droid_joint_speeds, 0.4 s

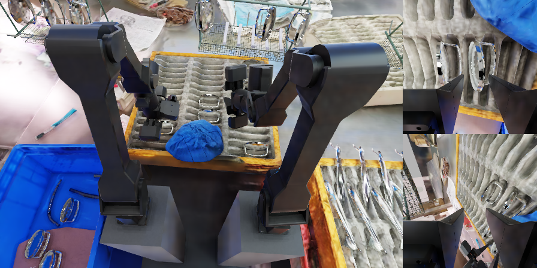R joints 7 105 28 43 -20 85, 383 -54 215, 74 43 -52, -51 -15 -84, 32. L joints 2 113 46 -11 1 94, 324 175 119, 21 0 -98, -98 2 -21, 39. Camera -118 -1 737, 54 3 -84, 6 -100 1

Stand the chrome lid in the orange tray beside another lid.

[0.00, 0.00, 0.00, 0.00, 0.00, 0.00, 0.62, 0.00, -0.23, 0.00, -0.23, 0.00, 0.00, 0.55]
